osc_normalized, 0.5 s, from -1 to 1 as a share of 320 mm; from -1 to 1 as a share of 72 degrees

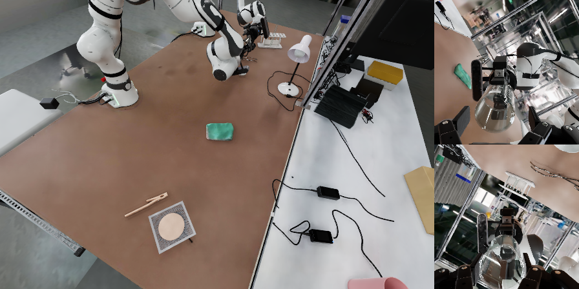R 524 -12 250, -1 100 0, -87 -1 -49, 55. L 518 31 254, 2 -100 0, -50 -1 87, 79. Camera 825 -1092 760, -20 55 -81, 90 43 7

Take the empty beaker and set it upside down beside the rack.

[-0.002, -0.002, 0.004, 0.001, -0.001, 0.001, 0.66, 0.003, 0.004, -0.006, 0.007, -0.001, 0.004, 0.76]
